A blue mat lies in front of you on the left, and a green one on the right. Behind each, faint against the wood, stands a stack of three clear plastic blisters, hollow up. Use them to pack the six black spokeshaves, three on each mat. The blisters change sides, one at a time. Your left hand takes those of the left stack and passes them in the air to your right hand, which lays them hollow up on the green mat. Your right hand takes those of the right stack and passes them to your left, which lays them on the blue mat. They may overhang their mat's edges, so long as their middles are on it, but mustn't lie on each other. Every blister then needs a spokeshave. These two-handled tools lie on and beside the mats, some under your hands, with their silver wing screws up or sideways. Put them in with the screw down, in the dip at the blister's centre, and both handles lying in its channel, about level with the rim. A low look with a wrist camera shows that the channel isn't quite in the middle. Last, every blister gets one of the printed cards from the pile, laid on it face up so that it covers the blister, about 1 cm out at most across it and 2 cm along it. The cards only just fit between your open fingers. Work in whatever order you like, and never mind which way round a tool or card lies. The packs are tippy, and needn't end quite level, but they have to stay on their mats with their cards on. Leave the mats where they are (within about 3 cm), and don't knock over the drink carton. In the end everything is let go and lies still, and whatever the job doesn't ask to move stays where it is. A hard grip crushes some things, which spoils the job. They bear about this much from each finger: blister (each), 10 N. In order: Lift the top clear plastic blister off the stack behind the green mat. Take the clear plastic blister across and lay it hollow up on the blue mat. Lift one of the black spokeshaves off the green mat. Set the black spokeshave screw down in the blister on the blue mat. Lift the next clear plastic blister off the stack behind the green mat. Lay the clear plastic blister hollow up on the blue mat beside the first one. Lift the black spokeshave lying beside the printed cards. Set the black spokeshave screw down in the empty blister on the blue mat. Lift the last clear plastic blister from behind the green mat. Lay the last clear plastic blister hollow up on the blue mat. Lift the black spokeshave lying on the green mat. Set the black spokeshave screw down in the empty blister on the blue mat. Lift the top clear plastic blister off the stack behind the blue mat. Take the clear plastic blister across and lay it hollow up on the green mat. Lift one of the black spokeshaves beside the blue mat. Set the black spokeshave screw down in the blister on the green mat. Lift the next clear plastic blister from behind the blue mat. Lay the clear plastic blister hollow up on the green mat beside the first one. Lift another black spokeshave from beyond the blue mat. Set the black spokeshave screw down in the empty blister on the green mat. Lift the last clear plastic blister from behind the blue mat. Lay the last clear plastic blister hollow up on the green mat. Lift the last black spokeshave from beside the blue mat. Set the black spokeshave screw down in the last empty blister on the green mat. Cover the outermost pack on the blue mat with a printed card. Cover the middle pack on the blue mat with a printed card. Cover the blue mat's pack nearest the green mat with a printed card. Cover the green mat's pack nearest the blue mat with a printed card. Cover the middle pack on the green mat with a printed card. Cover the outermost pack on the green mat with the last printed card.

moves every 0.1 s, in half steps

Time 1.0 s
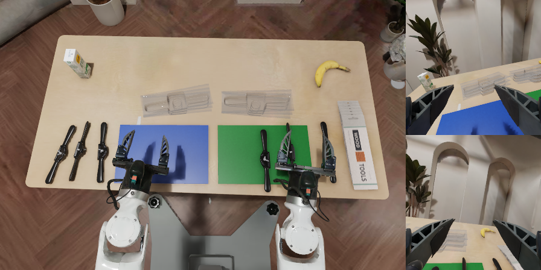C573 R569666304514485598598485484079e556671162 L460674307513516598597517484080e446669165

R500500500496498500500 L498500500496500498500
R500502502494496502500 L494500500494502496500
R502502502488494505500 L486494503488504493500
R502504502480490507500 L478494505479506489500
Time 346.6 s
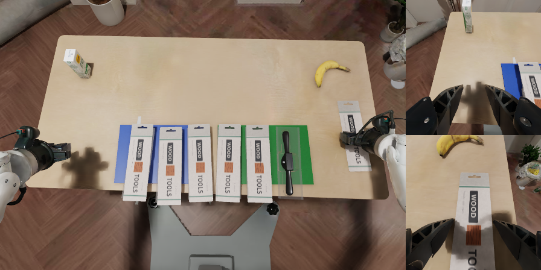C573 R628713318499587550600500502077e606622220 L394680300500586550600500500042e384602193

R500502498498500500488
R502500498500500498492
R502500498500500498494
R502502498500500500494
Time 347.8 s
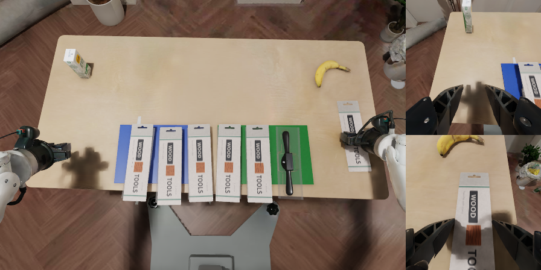C573 R628712317499587549600500502074e607622219 L394680300500586550600500500042e384602193

R500460498
R492444501
R484436499
R472442494
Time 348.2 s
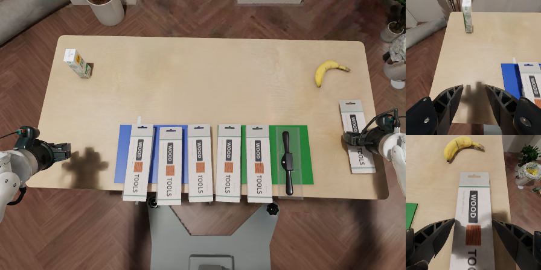C573 R626704315500587549600499502074e612617214 L394680300500586550600500500042e384602193

R465450488504502502500
R459460481
R459464479
R456472477500502500500
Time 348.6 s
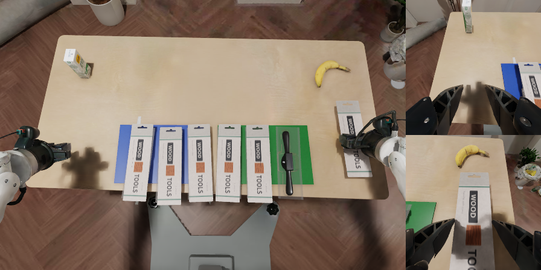C573 R618698311501587549600499500074e617614207 L394680300500586550600500500042e384602193

R454478475
R450482475
R452486473502500502500
R452488473
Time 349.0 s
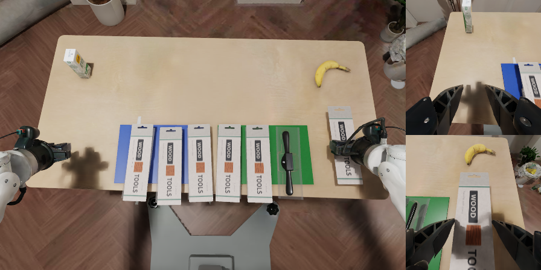C573 R609695305501587549600499499074e620613202 L394680300500586550600500500042e384602193

R452490473502502502500
R452488475
R450488475
R454488475
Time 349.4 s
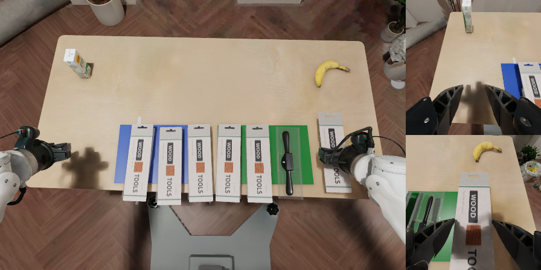C573 R599695299502587549600499498074e621612198 L394680300500586550600500500042e384602193

R459490479502502502500
R471490488
R475490492
R479490491
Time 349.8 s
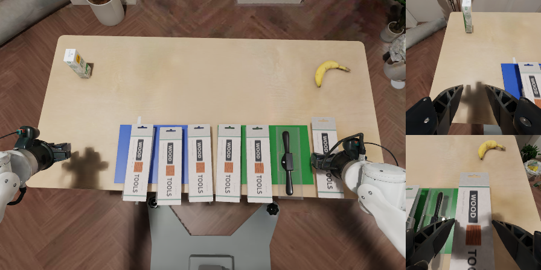C573 R594694295502587549600499497074e622612196 L394680300500586550600500500042e384602193

R479492491
R488492497
R490492499
R490492499
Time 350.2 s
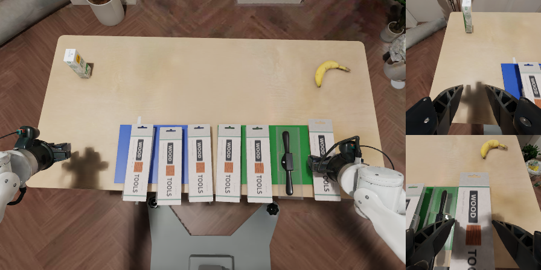C573 R591694293502587549600499497074e622612196 L394680300500586550600500500042e384602193

R492494501
R492494501
R492492499
R490492499
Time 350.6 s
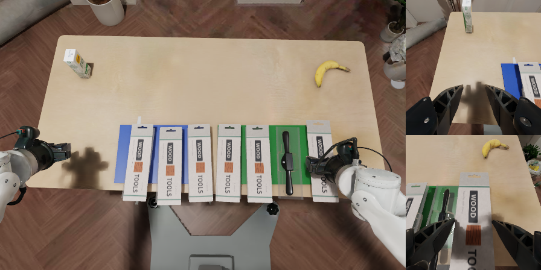C573 R590693292502587549600499497074e622612196 L394680300500586550600500500042e384602193

R492492499
R494494500
R498494502
R498494504
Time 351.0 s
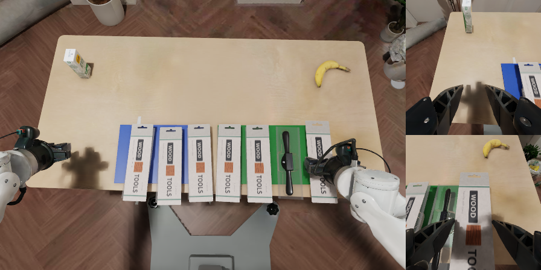C573 R589693292502587549600500497074e622612196 L394680300500586550600500500042e384602193

R498494504
R498494504
R498494504
R498494504
R500496502
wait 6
R494500502
R490500503
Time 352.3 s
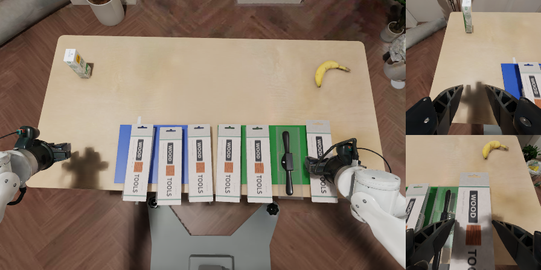C573 R589693292502587550600500497074e622612196 L394680300500586550600500500042e384602193

R474504502
R464506502
R450510501
R444512500
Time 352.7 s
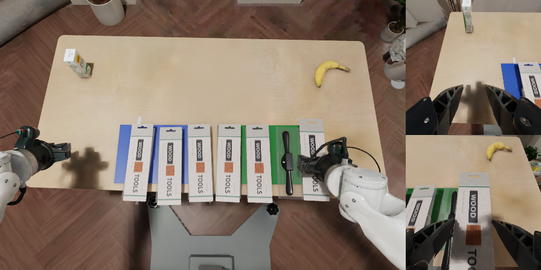C573 R582693293502586551600500496074e620613199 L394680300500586550600500500042e384602193

R440514500
R442516500498496500500
R462514496
R470518496
